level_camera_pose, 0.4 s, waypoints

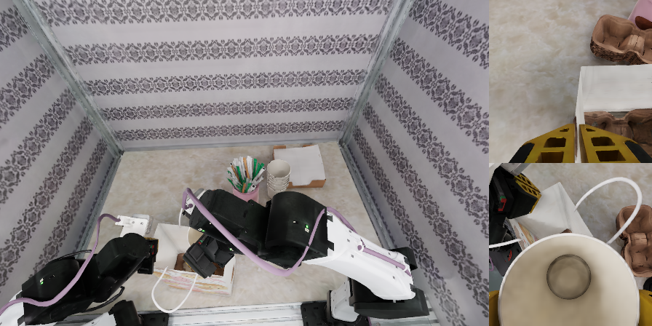R -80 467 183, -55 78 31, 57 8 82, 87. L -256 588 216, 9 71 69, 99 0 -13, 2. Camera 849, -1 77 63, 100 2 0
R480617296445578531557508582087 L436647304509571569599500487002

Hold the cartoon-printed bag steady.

R475626298455584531561503579085 L436647304509571570599500487000
